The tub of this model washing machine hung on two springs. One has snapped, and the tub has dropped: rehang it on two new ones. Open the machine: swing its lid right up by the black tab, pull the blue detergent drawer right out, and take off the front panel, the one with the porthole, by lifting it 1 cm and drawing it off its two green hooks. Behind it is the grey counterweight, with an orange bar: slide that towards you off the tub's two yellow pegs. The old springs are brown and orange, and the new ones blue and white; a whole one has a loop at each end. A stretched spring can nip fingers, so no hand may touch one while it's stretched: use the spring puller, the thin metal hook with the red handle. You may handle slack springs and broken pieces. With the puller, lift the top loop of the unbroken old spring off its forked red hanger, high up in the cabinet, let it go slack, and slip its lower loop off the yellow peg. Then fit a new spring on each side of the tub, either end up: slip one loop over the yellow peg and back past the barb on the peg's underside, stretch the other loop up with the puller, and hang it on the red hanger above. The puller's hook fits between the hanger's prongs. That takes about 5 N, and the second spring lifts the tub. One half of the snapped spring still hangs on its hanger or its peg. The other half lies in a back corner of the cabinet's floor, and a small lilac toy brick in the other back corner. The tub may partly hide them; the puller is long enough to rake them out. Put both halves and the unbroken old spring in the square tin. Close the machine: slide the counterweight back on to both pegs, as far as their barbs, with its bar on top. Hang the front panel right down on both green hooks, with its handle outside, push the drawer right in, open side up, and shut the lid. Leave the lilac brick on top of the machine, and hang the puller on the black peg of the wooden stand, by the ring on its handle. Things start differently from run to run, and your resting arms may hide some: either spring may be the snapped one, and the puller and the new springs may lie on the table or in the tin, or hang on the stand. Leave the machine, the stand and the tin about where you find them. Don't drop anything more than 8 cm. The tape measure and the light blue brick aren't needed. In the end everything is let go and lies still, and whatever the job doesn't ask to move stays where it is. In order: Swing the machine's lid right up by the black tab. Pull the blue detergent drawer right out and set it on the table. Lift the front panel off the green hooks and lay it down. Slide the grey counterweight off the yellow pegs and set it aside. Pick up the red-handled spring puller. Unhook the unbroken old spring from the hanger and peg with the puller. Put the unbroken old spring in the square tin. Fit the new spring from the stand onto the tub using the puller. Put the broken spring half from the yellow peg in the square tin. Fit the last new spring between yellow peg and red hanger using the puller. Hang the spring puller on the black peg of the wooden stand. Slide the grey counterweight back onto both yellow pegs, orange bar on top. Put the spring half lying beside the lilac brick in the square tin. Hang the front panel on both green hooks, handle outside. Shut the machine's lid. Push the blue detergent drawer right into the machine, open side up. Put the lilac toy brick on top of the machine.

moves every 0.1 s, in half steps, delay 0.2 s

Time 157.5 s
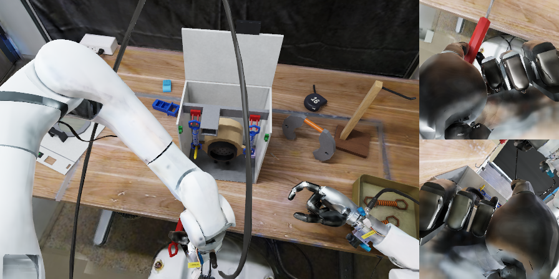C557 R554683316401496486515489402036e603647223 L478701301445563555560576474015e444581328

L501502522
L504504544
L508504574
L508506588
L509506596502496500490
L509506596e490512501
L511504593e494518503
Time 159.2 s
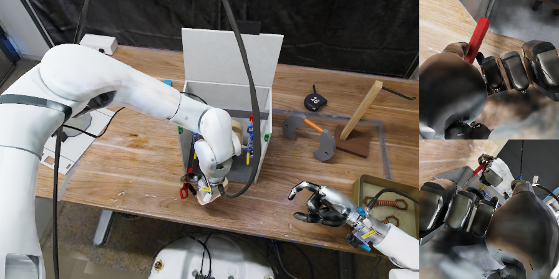C557 R554683316401496486515489402036e603647223 L483706341444562555560576474015e445584328

L501510494
L501502476
L498500456
L497500438
L495500434
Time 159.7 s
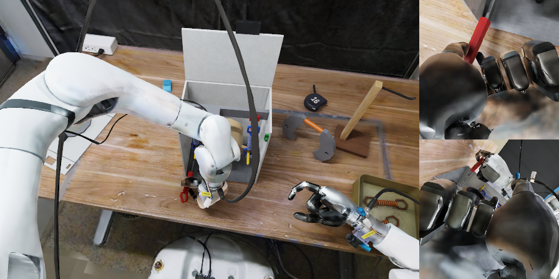C557 R554683316401496486515489402036e603647223 L483709337444562555560576475015e445588328

L495500432
L493500432
L493502432e486522500
L492502430e486526500
L498502426
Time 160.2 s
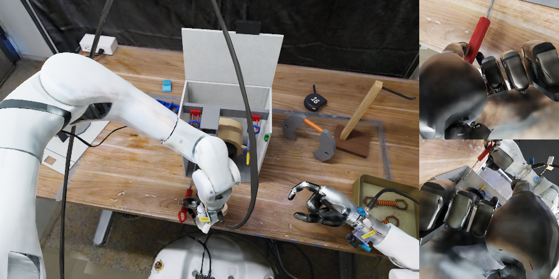C557 R554683316401496486515489402036e603647223 L482709324444562555560576475015e443589328

L498502430
L498506442
L497508450
L496506444
L495504436
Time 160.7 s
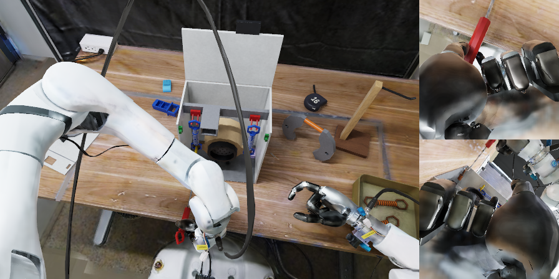C557 R554683316401496486515489402036e603647223 L481710310444562555560576475015e442593328

L496502428
L496502428
L507500434
L518500441
L539500460e557502492
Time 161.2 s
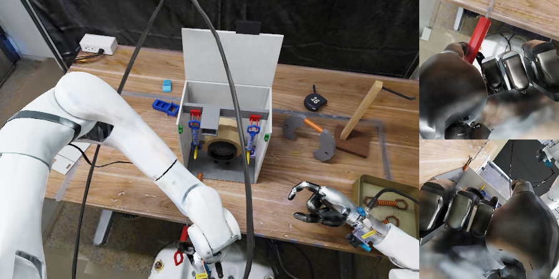C557 R554683316401496486515489402036e603647223 L481710296444562555560576475015e445598327

L551500475e565492491
L557500492
L556500494
L553500491
L551500489e552492485
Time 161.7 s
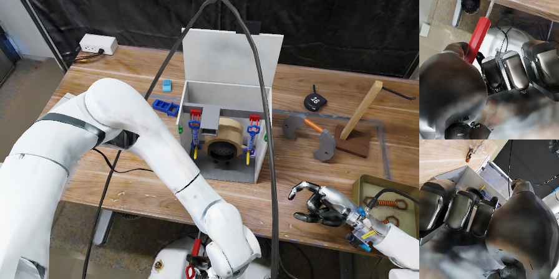C557 R554683316401496486515489402036e603647223 L490710288444562555560576474015e457599325

L531500494e539486489
L512498502
L493498509
L489500510
L488500514
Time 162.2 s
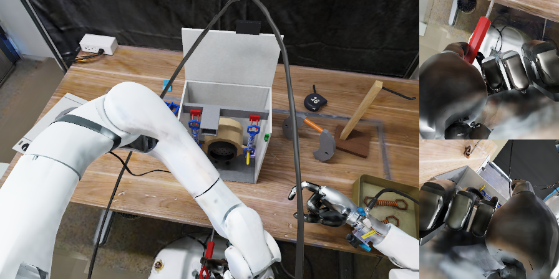C557 R554683316401496486515489402036e603647223 L498710287445563555560576474015e464598323

L486498514e498478502
L491498507e502482502
L495498505
L496480501
L496458501
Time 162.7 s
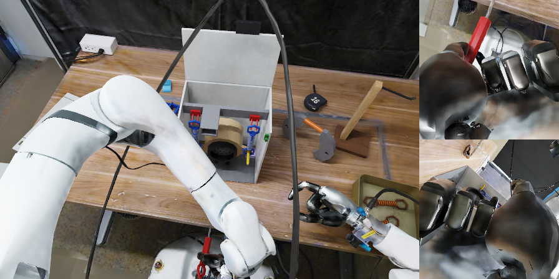C557 R554683316401496486515489402036e603647223 L496710289444563555560576474015e463595324

L500446502
L502444502
L502464502e502466500
L502486502e506480499
hold
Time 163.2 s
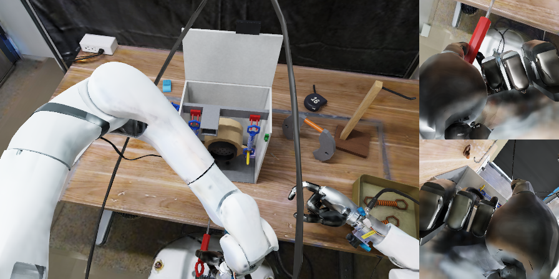C557 R554683316401496486515489402036e603647223 L495700289444563554560576474015e462589325

hold
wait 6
L516500510500504500490
L531500520500510500490
L556498537498516498490
L573498546498520498490
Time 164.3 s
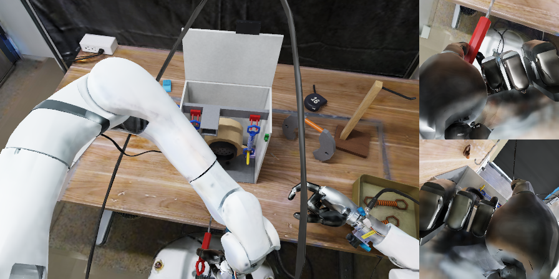C557 R554683316401496486515489402036e603647223 L497700290445563556559576472015e463587324

L567498543500518498490
L553498533500514498490
L529498516498506498490
L513500508e500512500
L504500501e496512503
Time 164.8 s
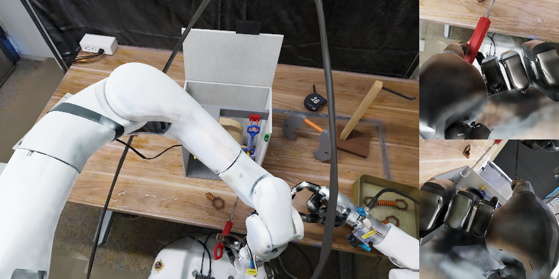C557 R554683316401496486515489402036e603647223 L510700299454564562554575462015e470586322

hold
hold
hold
hold
hold
hold
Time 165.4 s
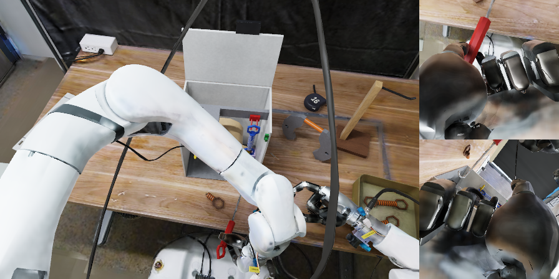C557 R554683316401496486515489402036e603647223 L510700299454565561555575462015e470587322

hold
L503502524
L507502548
L513502577502498502490
L515504591
L516504599e496524501
L514504597e498532500
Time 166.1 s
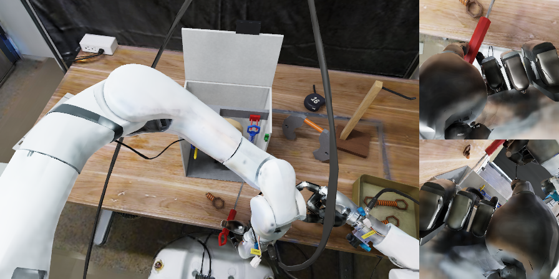C557 R554683316401496486515489402036e603647223 L512700309455564562554575462015e469588322

L516506589498496502490
L518504588
L516504572
L510502557
L508502541
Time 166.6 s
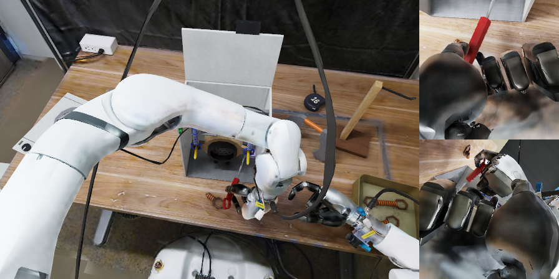C557 R554683316401496486515489402036e603647223 L515701333453562562553576463015e471593321

L507500537
L506510517
L505518503
L501522504
L501524504
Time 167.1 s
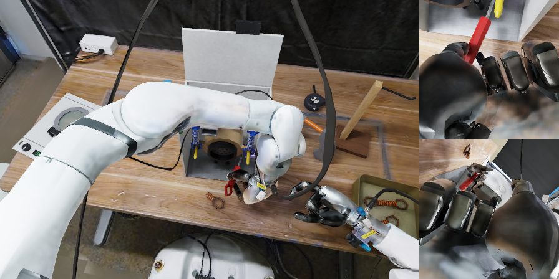C557 R554683316401496486515489402036e603647223 L517702342453563561553576463015e475596319

L501524504
L500524502
L498514502
L498506502
L497502482
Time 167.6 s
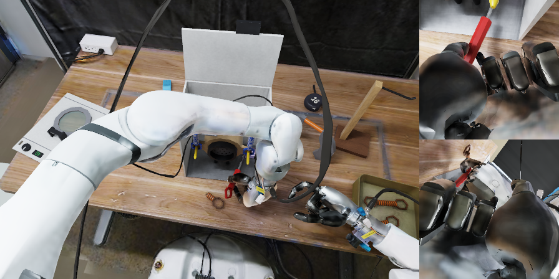C557 R554683316401496486515489402036e603647223 L517707342453563561554576463015e475599318

L495500464
L492500447e485486510
L492500443
L490500441
L490500441
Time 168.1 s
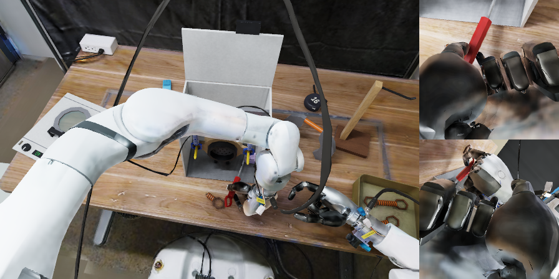C557 R554683316401496486515489402036e603647223 L517708334453563561554576464015e473599319

L491500439
L491500439e485512506
L489500439e484518504
L494504430
L495504432
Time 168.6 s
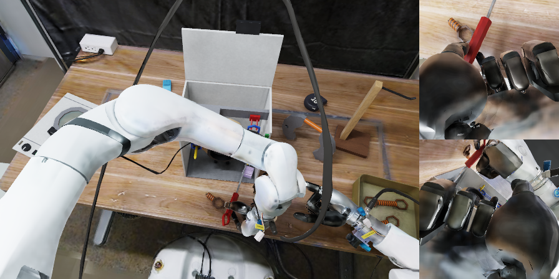C557 R554683316401496486515489402036e603647223 L514707321452562562553577464015e470598321

L491502439
L488502443
L488504443
L488504445
L488504443
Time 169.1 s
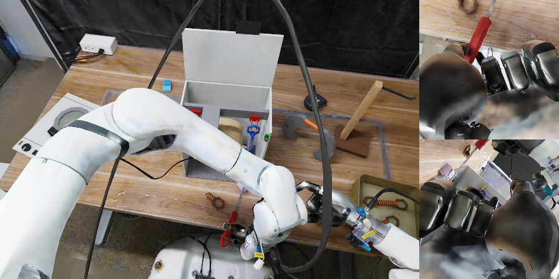C557 R554683316401496486515489402036e603647223 L513708306453563562554576464015e469600321

L488504445
L489506447
L493502479
L495496505e504480501
L494472517e497458508
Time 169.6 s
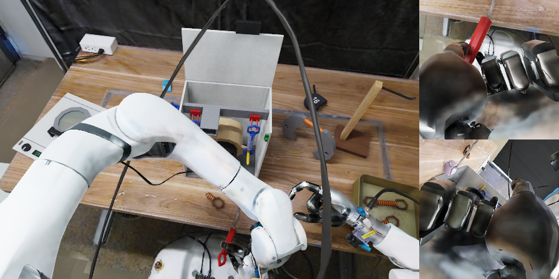C557 R554683316401496486515489402036e603647223 L511708295453563562554576464015e469602321

L488452518
L490444512
L489446510
L495466507
L498486502e502474500
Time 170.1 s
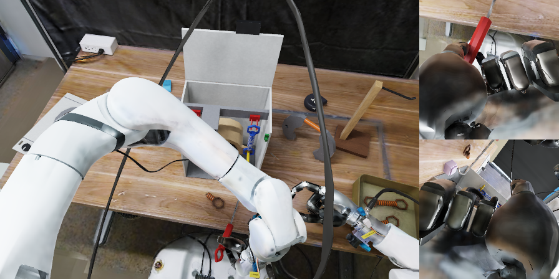C557 R554683316401496486515489402036e603647223 L509700297452563561554576463015e468594322

Le506484497
hold
hold
hold
hold
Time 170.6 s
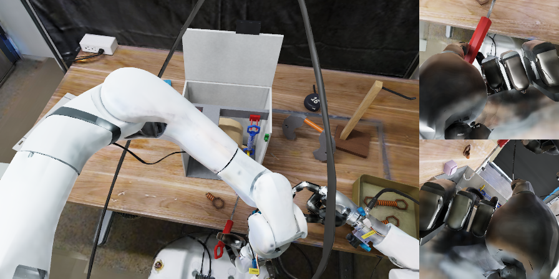C557 R554683316401496486515489402036e603647223 L508697298453563562554576464015e467590323

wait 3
L497506521
L492512542
L489516562
L487518566
L491528548
L493538525
L495540497
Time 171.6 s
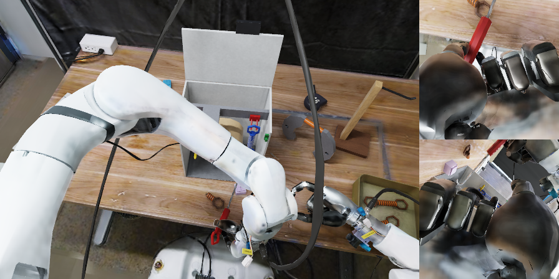C557 R554683316401496486515489402036e603647223 L507701309453563562554576463015e464591324

L498536486
L503522467
L506512457
L509504448
L507504449
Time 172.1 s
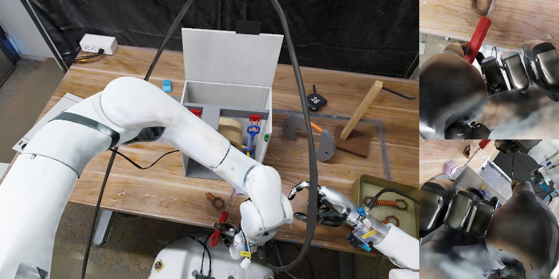C557 R554683316401496486515489402036e603647223 L507708307453563562554576464015e465596323

L507504451
L507502453
L504502471
L503500490
hold
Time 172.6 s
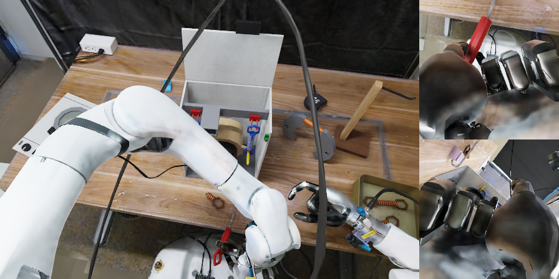C557 R554683316401496486515489402036e603647223 L508708295453563562554576463015e469599321

hold
L501492510
L503484520
L504456518
L506434511
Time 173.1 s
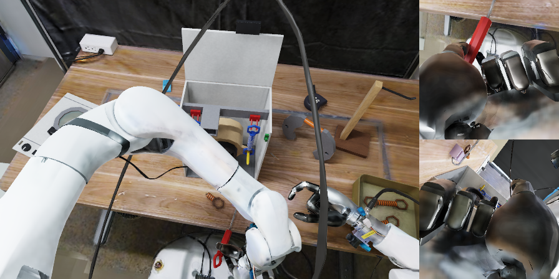C557 R554683316401496486515489402036e603647223 L508707296453563562553576463015e469597322

L521416505487498494490
L535408501476496487490
L550396509466492474490e437446523
L557388514459492465490
L553386531460490457490
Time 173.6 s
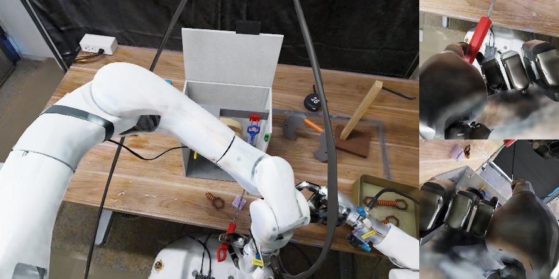C557 R554683316401496486515489402036e603647223 L511690295455573551558568454015e462589324

L550388537463488453490
L540396543468486448490
L536400543470486446490e385548498
L528406542470486446490e391564489
L528410542472484443490
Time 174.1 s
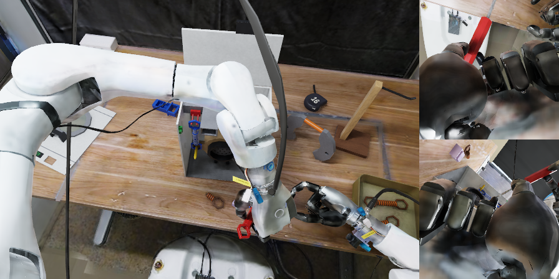C557 R554683316401496486515489402036e603647223 L523664302486597521580524445015e437586328

R503480510506506497500 L523414549474482443490
R506460517511512492500 L519416548474482443490
R508426527520522487500 L517420546472480443490
R506406531526528482500 L515424546472478445490
R498392531531534479500 L511428547474476447490e441560454
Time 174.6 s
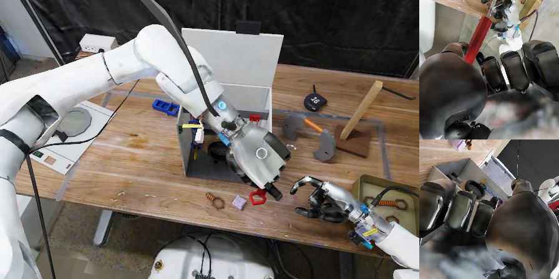C557 R555678319400501492508494400036e605644219 L529643312532595499585471456015e415603322

R492390529533538477500 L509432547474474447490e447556451
R483390525535538479500 L506438544473474449490
R481390525538538483500 L506444540473476449490
R477390523540538486500 L503448538473474449490
R477390521542536486500 L503450534471474452490
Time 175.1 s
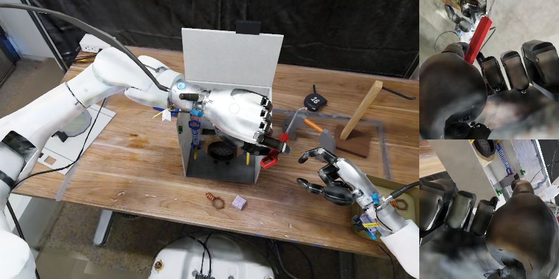C557 R554654328405517526478524405036e606635202 L532624324573568491566427484015e403618311

R474390518545534490500 L500454528469474452490
R476390517547532491500 L500456526467474452490
R476392515550528493500 L499460520465474454490
R478392515552524495500 L498462516465474454490
R482396513552520497500 L497464510466474456490
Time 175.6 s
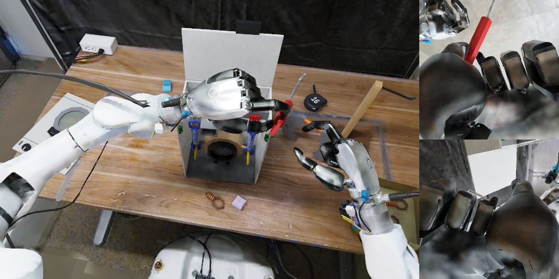C557 R548629333421512560458560432036e593644193 L533610333596529499529406517015e399634297

R485398510552518497500 L497468506464476457490
R489418508542512498500 L494470499462476457490e544586411
R495440509532508500500 L494474497460476457490e557586403
R499472506516504500500 L493480495467480466490
R499490504 L495486495474486475490
